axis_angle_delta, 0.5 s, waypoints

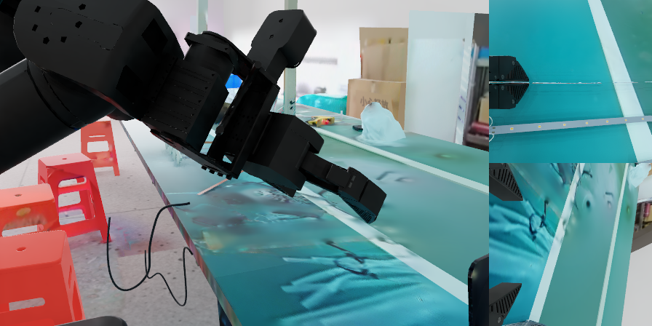R 366 -451 154, 74 30 -60, 37 -93 -1, 108. L 385 547 26, 28 44 -85, -3 -88 -47, 2. Camera 85 -878 340, 34 91 -26, 94 -35 0

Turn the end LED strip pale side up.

left position: 0.0 -0.1 0.0; rotation: 0.04 -0.07 -1.00 0.4; gripper: 2.0
